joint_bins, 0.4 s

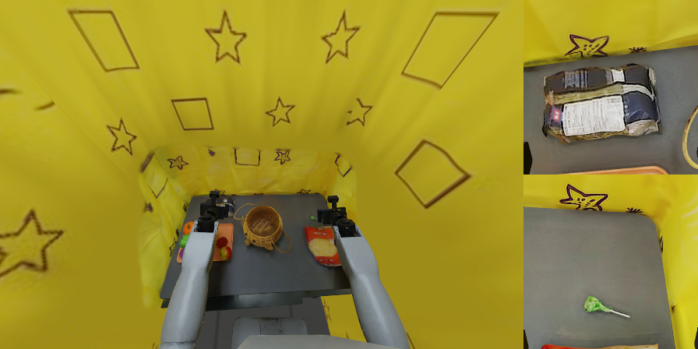R joints 7 -8 -1 99 -1 -41 1, 588 -290 254, 78 -7 -63, 1 -99 12, 89. L joints -5 9 1 -98 0 40 1, 609 294 270, 80 7 -59, -1 -99 -13, 89. Torso joints -66. Base. Camera 158 61 985, 69 0 -73, 0 -100 0

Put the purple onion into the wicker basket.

128 128 128 128 128 128 128 252 128 128 128 128 128 128 128 253 128 144 127 128
